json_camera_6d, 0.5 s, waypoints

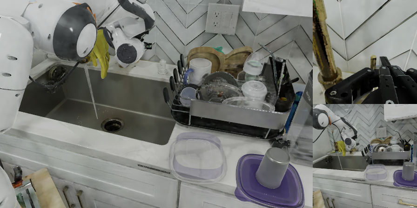R -77 -283 1128, 6 -33 94, 100 6 -5, 0. Camera 569, 0 -80 -60
{"arm": {"position": [-0.077, -0.283, 1.128], "rotation": [0.039, -0.941, -0.335, 0.997, 0.057, -0.046], "gripper": 0.000}}

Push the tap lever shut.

{"arm": {"position": [-0.097, -0.284, 1.143], "rotation": [0.028, -0.947, -0.320, 0.997, 0.052, -0.065], "gripper": 0.000}}
